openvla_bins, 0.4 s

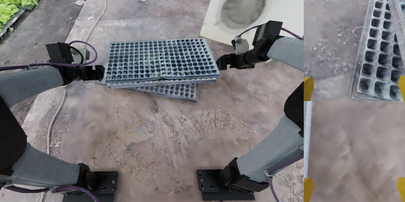R 382 -180 603, -3 -8 100, 100 -8 2, 92. L -295 -144 596, 2 -29 96, 100 -4 -4, 92. Camera 553, -2 -47 -88

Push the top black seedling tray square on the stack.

155 133 138 127 131 137 255 104 135 135 127 113 116 255
